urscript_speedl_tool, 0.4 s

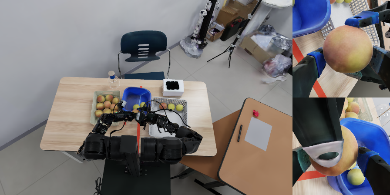R -41 1060 482, -78 45 43, 20 -47 86, 51. L -45 1061 477, 83 45 33, 55 -73 -41, 52. Camera 1231, 2 87 49, 100 -2 0

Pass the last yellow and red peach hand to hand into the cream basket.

speedl(in_tool([-0.009, 0.001, -0.018, 0.01, 0.03, 0.03]), a=5) # right
rq_move(53) # right
speedl(in_tool([0.002, -0.015, -0.021, 0.00, 0.00, 0.00]), a=5) # left
rq_move(130) # left
